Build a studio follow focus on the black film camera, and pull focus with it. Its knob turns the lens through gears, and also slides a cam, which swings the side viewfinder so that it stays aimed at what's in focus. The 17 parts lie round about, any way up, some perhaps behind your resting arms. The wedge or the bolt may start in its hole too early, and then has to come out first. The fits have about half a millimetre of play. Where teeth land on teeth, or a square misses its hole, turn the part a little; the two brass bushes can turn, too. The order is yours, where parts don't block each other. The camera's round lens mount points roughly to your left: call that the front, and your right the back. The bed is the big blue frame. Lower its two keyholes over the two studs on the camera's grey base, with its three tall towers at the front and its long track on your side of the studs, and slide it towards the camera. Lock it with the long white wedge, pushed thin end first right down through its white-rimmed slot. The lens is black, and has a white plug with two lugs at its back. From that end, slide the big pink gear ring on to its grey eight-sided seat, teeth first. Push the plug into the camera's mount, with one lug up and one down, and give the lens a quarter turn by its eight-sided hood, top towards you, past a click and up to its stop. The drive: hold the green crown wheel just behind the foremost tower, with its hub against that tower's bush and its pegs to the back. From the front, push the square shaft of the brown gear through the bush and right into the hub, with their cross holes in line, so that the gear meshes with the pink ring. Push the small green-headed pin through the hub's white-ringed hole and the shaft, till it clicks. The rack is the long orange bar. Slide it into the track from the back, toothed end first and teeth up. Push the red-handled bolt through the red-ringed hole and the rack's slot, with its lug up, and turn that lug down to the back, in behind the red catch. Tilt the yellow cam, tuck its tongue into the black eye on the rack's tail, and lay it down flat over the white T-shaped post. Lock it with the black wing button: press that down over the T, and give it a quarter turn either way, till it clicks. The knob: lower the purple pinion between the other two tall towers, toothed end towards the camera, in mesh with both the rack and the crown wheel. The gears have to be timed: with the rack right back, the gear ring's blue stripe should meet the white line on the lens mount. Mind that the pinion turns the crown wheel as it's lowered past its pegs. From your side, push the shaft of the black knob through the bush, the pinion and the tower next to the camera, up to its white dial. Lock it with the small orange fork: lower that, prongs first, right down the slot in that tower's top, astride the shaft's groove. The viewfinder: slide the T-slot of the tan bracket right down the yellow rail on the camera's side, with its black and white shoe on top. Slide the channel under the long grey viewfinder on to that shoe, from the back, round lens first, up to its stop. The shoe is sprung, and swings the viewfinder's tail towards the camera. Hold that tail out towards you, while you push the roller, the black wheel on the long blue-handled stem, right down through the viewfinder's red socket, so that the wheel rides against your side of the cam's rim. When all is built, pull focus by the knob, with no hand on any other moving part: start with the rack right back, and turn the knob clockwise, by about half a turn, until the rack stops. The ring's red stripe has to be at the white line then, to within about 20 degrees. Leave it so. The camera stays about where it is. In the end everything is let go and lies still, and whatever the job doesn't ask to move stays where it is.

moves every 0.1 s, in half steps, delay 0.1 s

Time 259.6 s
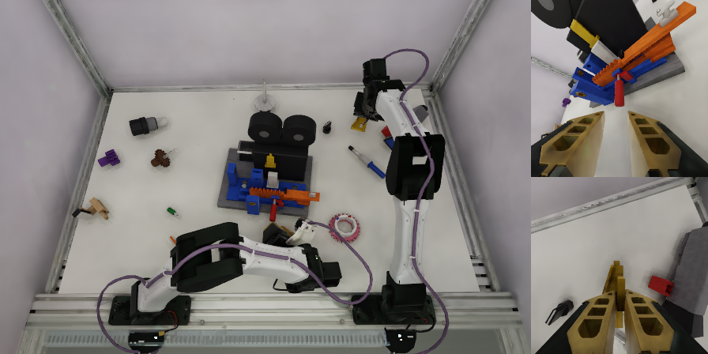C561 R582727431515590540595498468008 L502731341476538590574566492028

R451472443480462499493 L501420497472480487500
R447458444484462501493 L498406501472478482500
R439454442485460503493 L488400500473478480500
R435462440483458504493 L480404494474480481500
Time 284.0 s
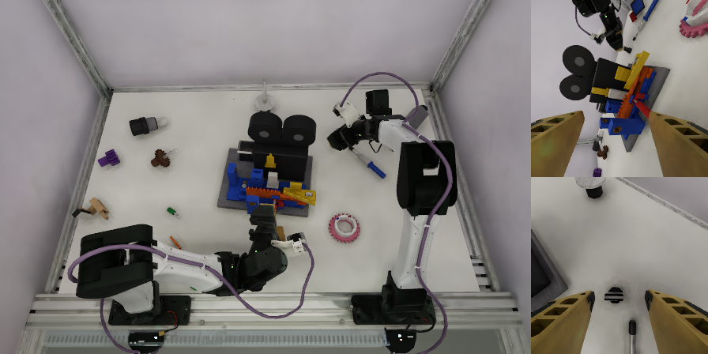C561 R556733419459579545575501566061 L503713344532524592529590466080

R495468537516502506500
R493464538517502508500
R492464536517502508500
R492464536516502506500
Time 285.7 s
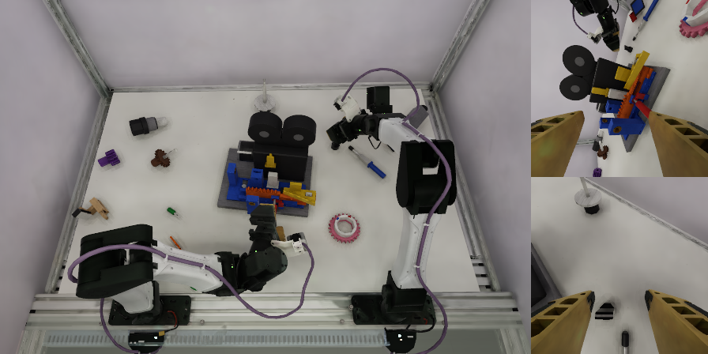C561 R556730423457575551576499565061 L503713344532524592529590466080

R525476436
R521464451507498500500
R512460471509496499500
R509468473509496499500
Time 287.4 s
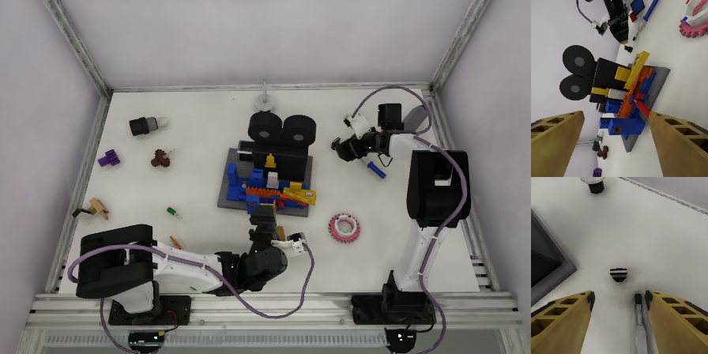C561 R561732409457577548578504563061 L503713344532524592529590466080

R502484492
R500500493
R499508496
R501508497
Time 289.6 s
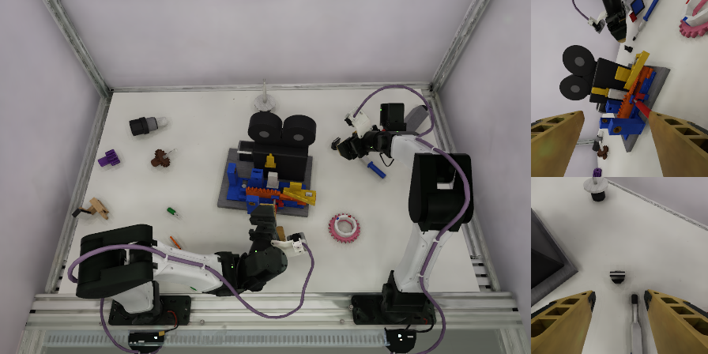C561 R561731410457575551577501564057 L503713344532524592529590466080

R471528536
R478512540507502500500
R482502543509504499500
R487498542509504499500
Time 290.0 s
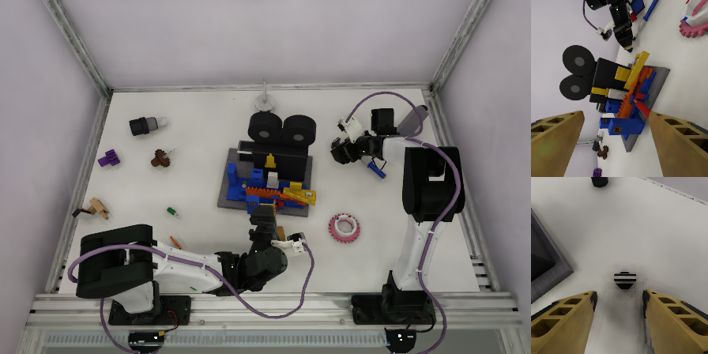C561 R558739411456576547576503565055 L503713344532524592529590466080

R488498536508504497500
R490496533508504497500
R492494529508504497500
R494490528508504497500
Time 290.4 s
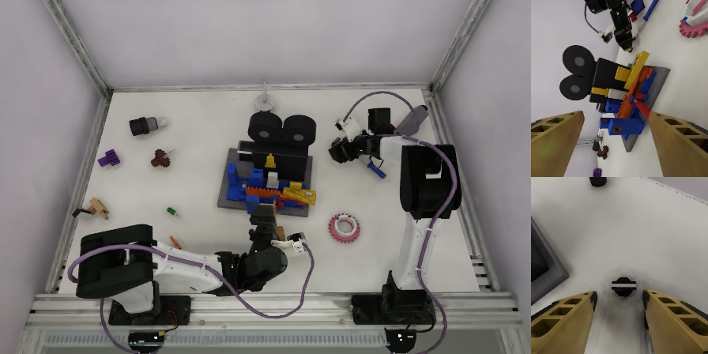C561 R557740412456576548576503565055 L503713344532524592529590466080

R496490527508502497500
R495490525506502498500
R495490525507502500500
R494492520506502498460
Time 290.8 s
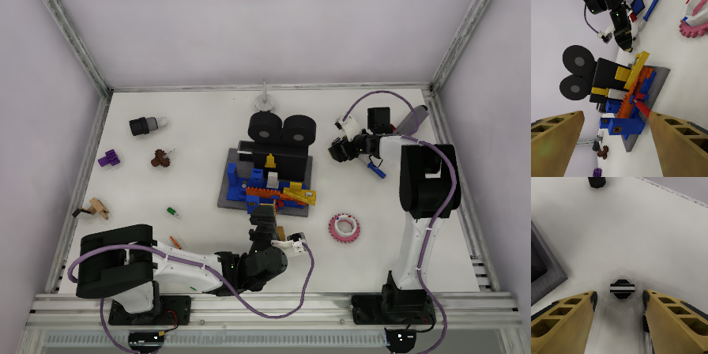C561 R557739413457576549576502565055 L503713344532524592529590466080

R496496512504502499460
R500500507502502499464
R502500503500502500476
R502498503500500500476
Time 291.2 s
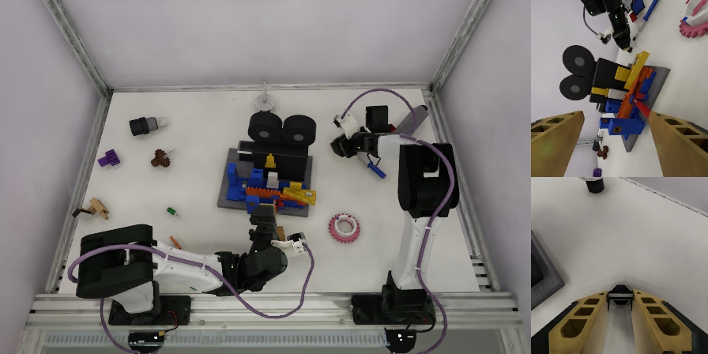C561 R556739415457575551577500564024 L503713344532524592529590466080

R501500502500500500476
R502494492496500501490
R502490484491500501490
R502466484493500500490
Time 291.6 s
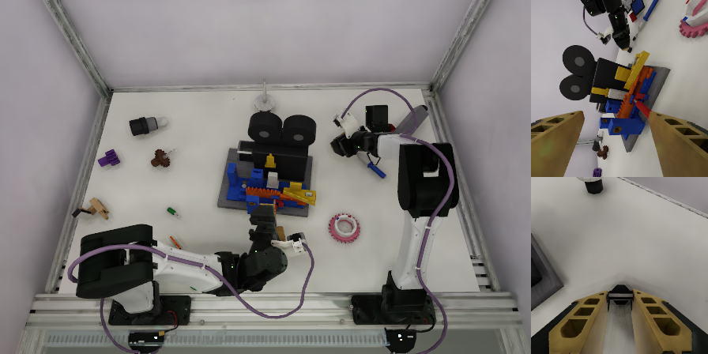C561 R556739416457575551577500564024 L503713344532524592529590466080

R501442487493500500490
R501428494500500500490
R501416502506500501490
R501428497507500500490
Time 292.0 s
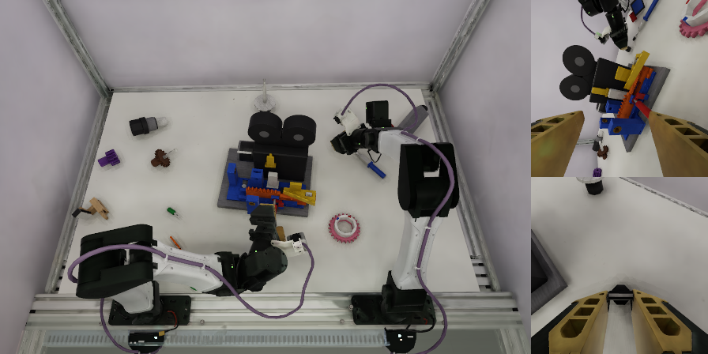C561 R556736416458576549577502564024 L503713344532524592529590466080

R501442494
R502456489
R502460489
R502460489
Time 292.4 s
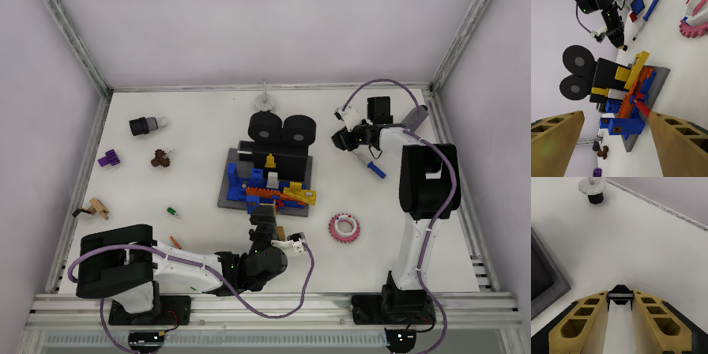C561 R556733417458576550577501564024 L503713344532524592529590466080

R501458490
R501462494
R501476494
R501494497
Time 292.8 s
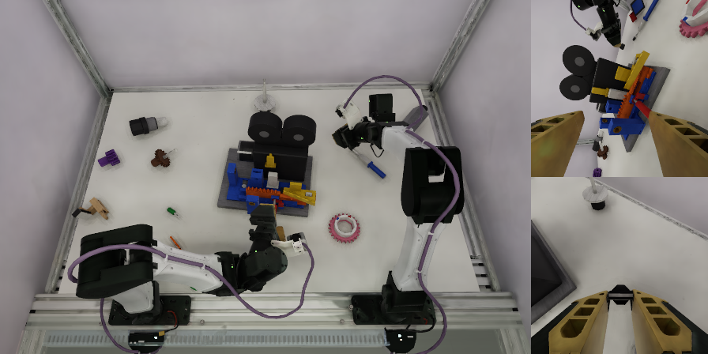C561 R556728416458575551577500564024 L503713344532524592529590466080

R501506497
R501506497
R500504500
R500504500
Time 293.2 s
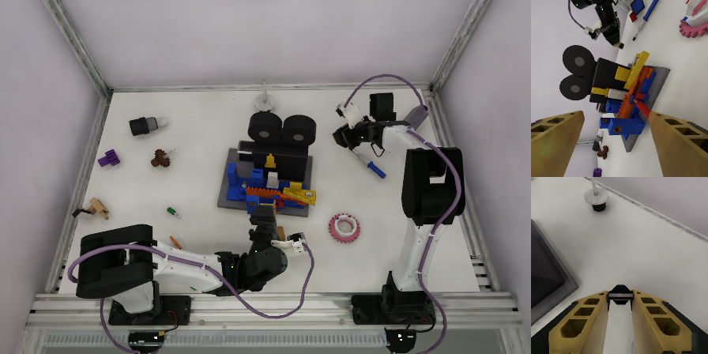C561 R556727416458575551577500564024 L503713344532524592529590466080

R500504500
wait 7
R506502491494508499490 L487506499493498500500
R511498483490516495490 L476514499487498499500
R515496476486524493490 L466518498480498499500
R517492467482528490490 L460520497476498496500
R511470450485532488490 L440512503470494491500
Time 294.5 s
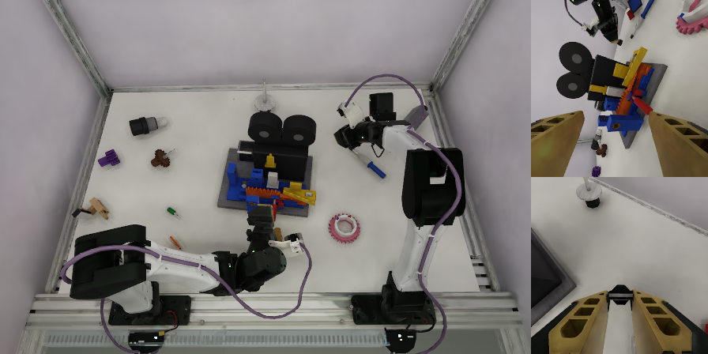C561 R558727415463577551581501559024 L501714344532528591529588463080

R507452438486536485490 L420506509467490486500
R504450433487534487490 L416500510467490483500
R510444431490536488490 L416500507465490482500
R519454426490538488490 L421506504463492483500
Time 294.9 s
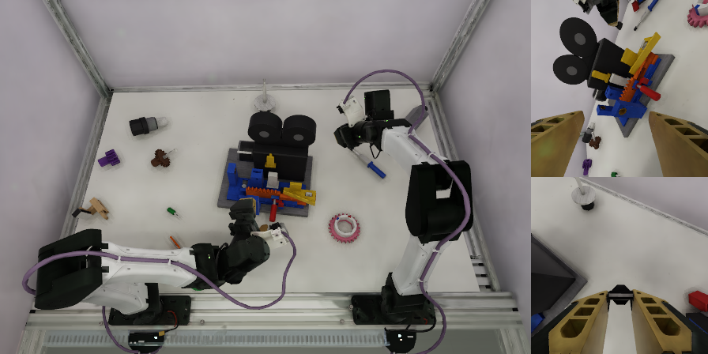C561 R557718408474580553588497547024 L491711345531535588539580454080

R522464424489540486490 L423510502461494485500
R522470428490536488490 L431512497464496485500
R526474433492534488490 L439514494465498487500
R529478434492534488490 L446516490466500489500
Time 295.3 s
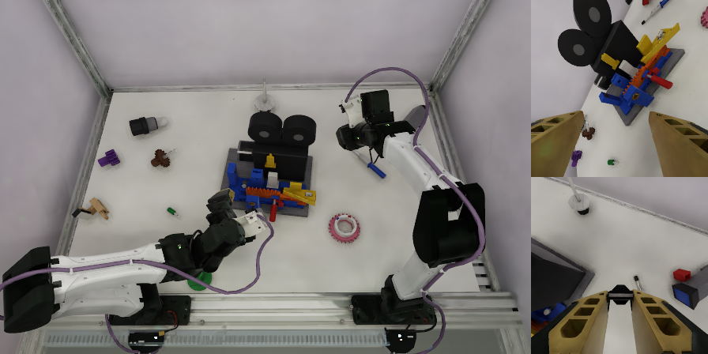C561 R558708399485582556594494534024 L480708347531543585550568447080

R529476434494534487490 L447512492467500486500
R527466432501538490490 L443498494465500480500
R529456427505542492490 L438486497464498474500
R530458433506542494490 L447480496466500474500
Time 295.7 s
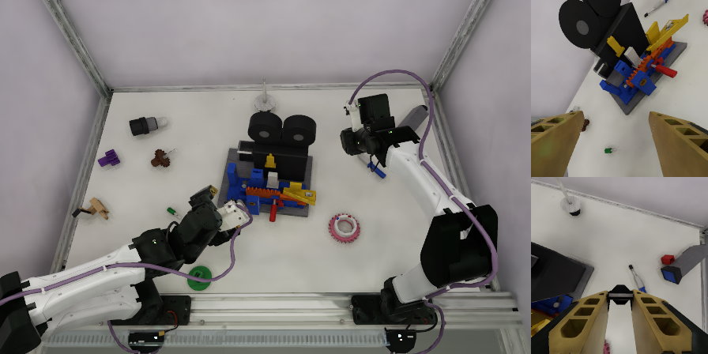C561 R560701390496581558598491520024 L469708348532551580557557441080

R503482443507542500490 L455466496469502470500
R478512452506542506490 L455458496471502466500
R473530463502536506490 L465462494476504470500
R469536467502534506490 L473464491478508474500
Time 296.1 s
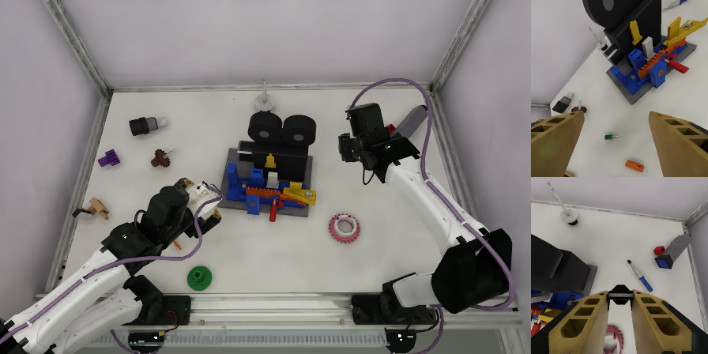C561 R556696382503578562600492505024 L457704351532557576569540441080

R467536471504534507490 L478468488479512475500
R454544466506534506490 L471464492480508477500
R450546463509532506490 L470462494482508476500
R452546467512532507490 L473462491479510475500
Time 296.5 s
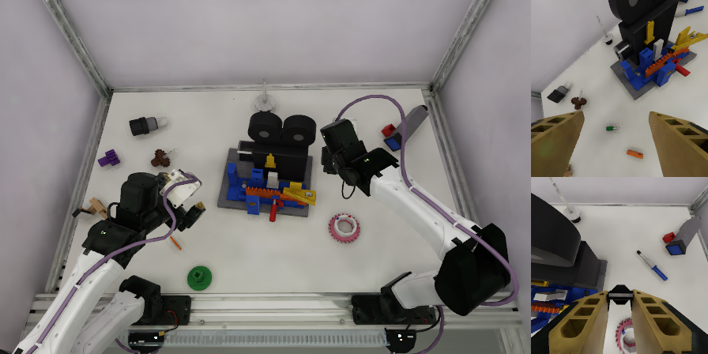C561 R546701376505578562600497495024 L448701352534560572576527441080

R453550468512534507490 L472466490479510475500
R452548467512526504490 L468466492478508474500
R451546465511520502490 L465464494479506471500
R455542465513514501490 L463460498479504471500
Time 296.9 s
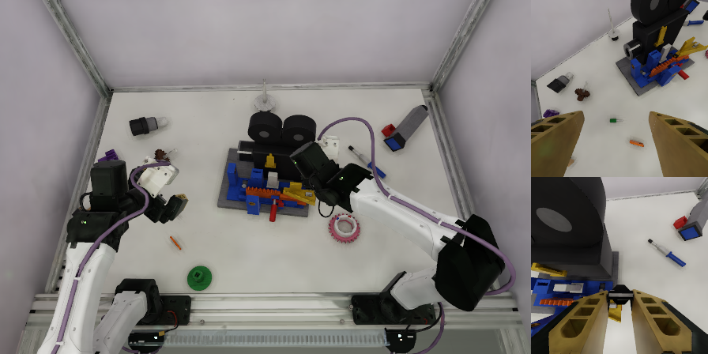C561 R535707368505577564599503488024 L438697353535564568582514445080

R472546475511510498490 L471454514487502465500
R487552484507508496490 L480450527494502461500
R502544496506508494490 L494460523497504466500
R509540499503508491490 L538472514502516466500
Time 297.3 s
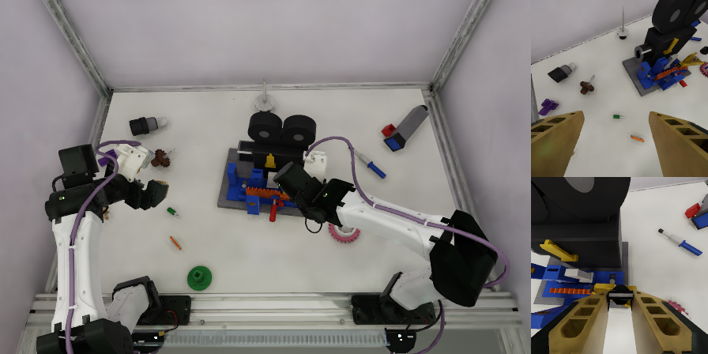C561 R528712363504576565599505488024 L430693357539565565587498450080

R514538500504506488490 L579486504502528463500
R516536499504506488490 L582492502502526463500
R518530498502506489490 L591504505500528460500
R514520500502506489490 L593510507497528459500
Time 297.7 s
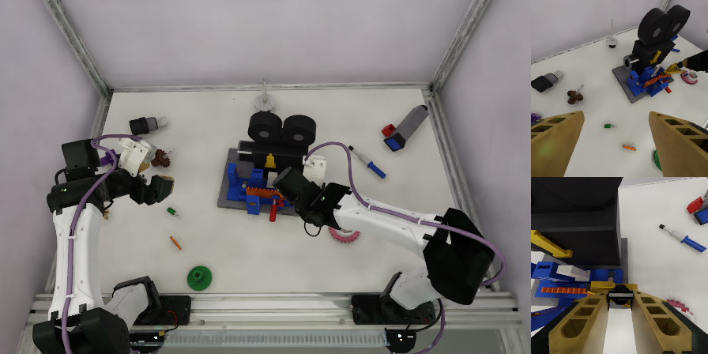C561 R528716362505576565599505487024 L437692359552560561581488443080

R511516502503506491490 L588508507498526461500
R511516502503504491490 L589504509500528460500
R511516502503504491490 L592500509501528457500
R510514501503504491490 L585498507500526460500
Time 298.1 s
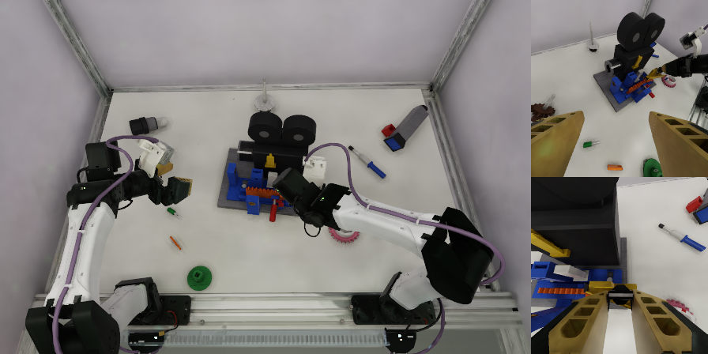C561 R529717362506576565599504487024 L450697360567553553571476434080

R509510499503502493490 L589498504500528460500
R506504501 L590496503500530460500
R503500501 L582496502499528462500
R501498502 L583500499498530461500
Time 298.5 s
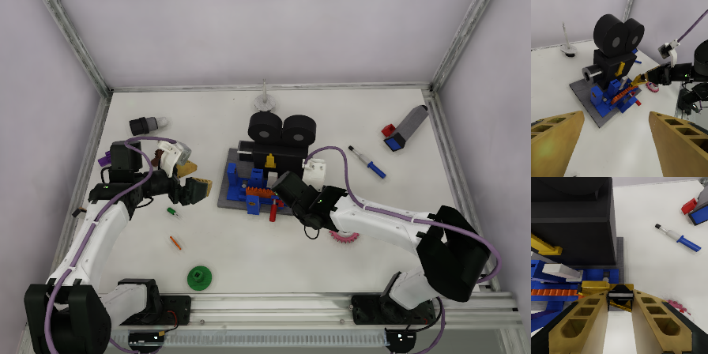C561 R530718362509575566599501486024 L464700360580543542558465427080

L583500496498530461500
L571496492500528467500
L563496490499524469500
L551492491500522474500
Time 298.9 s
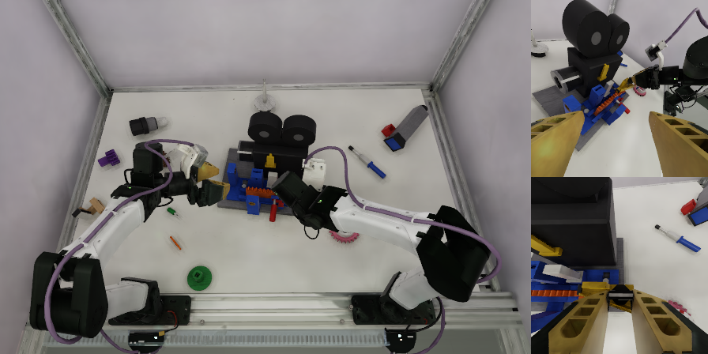C561 R530718363509574566599501485024 L476704360589533532544456422080

L550498489496522476500
L542500487496520479500
L531502485496516483500
L523504480494514487500
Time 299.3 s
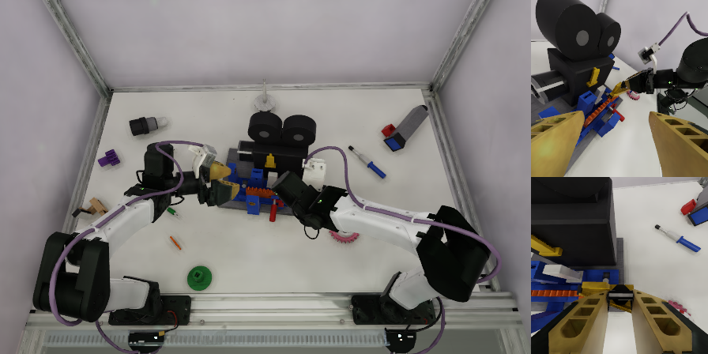C561 R530718363509574566599501485024 L482706360593526526536451420080

L519506481493514490500
L516510480493514493500
L516514480491514494500
L515516479490514495500
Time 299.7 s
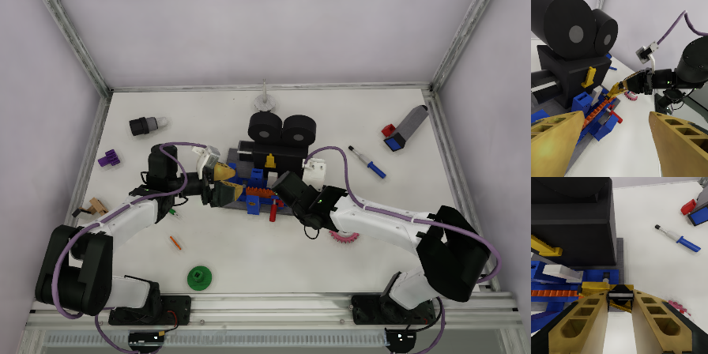C561 R530718363509574566599501485024 L484707360594525523533450420080

L514514477491512494500
L510508479493512493500
L509504480494510494500
L508500483494510494500
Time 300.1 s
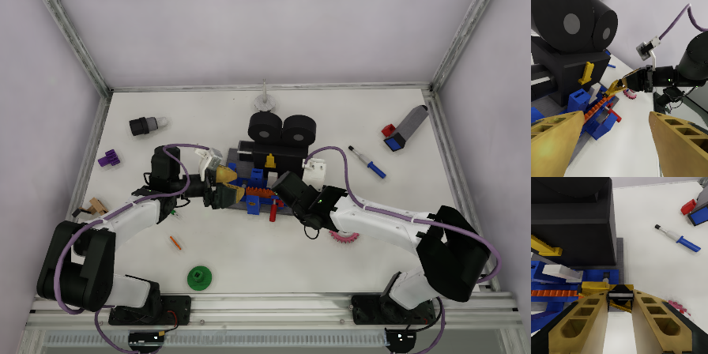C561 R530718362509574566599501485024 L485709359594525522532448421080

L508500483494510494500
L506500484494510494500
L506500484494510494500
L506500487497508495500
L503500491498506497500
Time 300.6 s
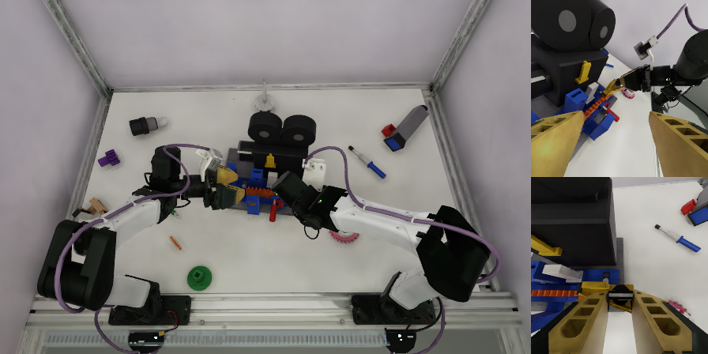C561 R530718362509574566599501485025 L486709358595524519529447421080

L503502493
hold
hold
hold
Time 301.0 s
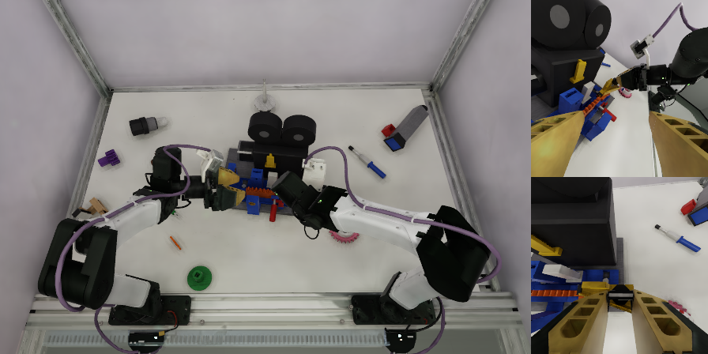C561 R530718362509574566599501485025 L487709357596523517527446421080

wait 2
R503504501
R506510501
R507510503499500498490
R502504503
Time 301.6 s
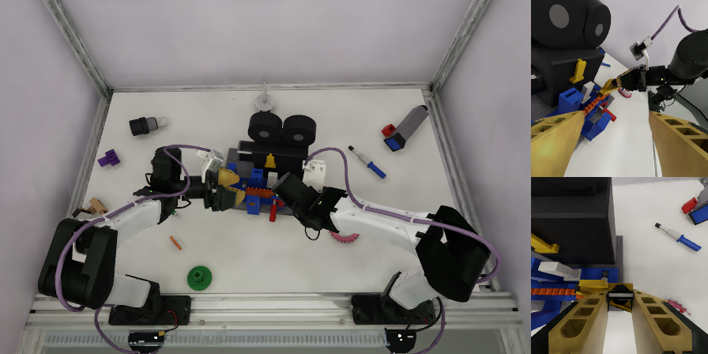C561 R530720362509575566599500486025 L487709356596523516527446420080

R501500504
R501500504
R501500504
R499500506
R498500504
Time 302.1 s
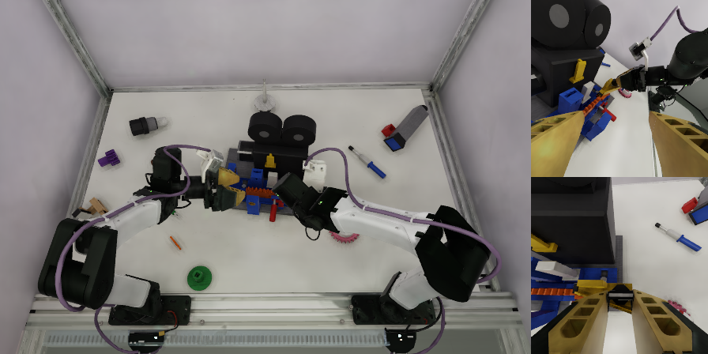C561 R531720362509575566599500486025 L487709356596523516527446420080

R498502504
R498504504
R497506502
R497510502501500502490
R500514500
